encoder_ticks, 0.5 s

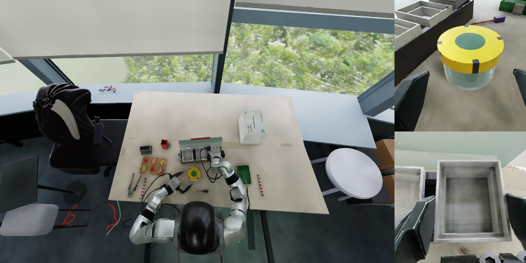R joints -59 -24 24 8 82 62 -62, 394 -84 73, 71 1 -71, 12 -99 10, 65. L joints 7 49 -14 -23 -32 4 -25, 238 73 48, 57 -78 -25, -80 -60 1, 81. Camera 62 0 1050, 43 2 -90, 3 -100 -1
1380,1771,2322,2140,2986,2752,1338,65,2123,2606,1883,1792,1684,2091,1760,81

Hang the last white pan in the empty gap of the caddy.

1467,1741,2326,2075,2918,2667,1441,55,2123,2606,1883,1792,1684,2091,1760,81
